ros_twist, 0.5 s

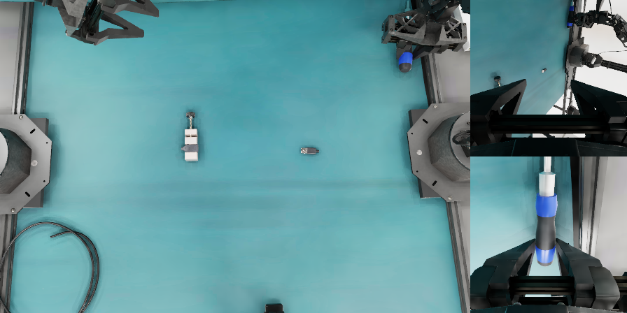R 218 -386 21, -6 0 -100, -15 -99 1, 25. L 186 137 231, 0 -83 -55, 1 -55 83, 63. Camera -153 -2 784, 20 -1 -98, -3 -100 0

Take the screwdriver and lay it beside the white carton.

right_twist: {linear: {x: 0.000, y: -0.001, z: 0.003}, angular: {x: -0.01, y: 0.00, z: -0.02}}
right_gripper: {position: 0.000}
left_twist: {linear: {x: 0.000, y: 0.000, z: 0.000}, angular: {x: 0.00, y: 0.00, z: 0.00}}
left_gripper: {position: 0.064}
